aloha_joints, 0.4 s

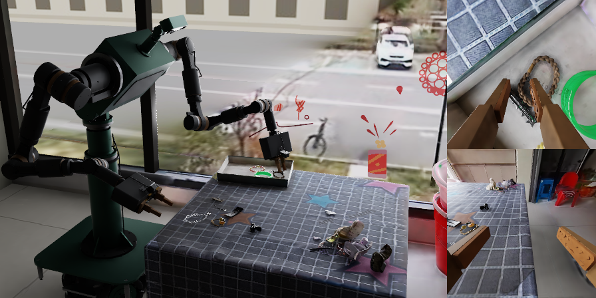R joints 109 -91 76 123 -29 -30 -157, 350 -433 129, 93 -1 -37, -1 -100 1, 72. L joints -155 -111 104 -90 10 92 15, 566 242 32, 33 -19 -93, -50 -86 0, 20. Camera 1005 -1675 832, -32 88 -34, 94 34 0
[-2.703, -1.943, 1.817, -1.579, 0.178, 1.614, 0.257, 0.28, 1.895, -1.587, 1.334, 2.140, -0.507, -0.520, -2.739, 1.00]

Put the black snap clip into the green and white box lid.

[-2.714, -1.944, 1.827, -1.595, 0.178, 1.650, 0.249, 0.27, 1.891, -1.585, 1.339, 2.138, -0.504, -0.513, -2.738, 1.00]
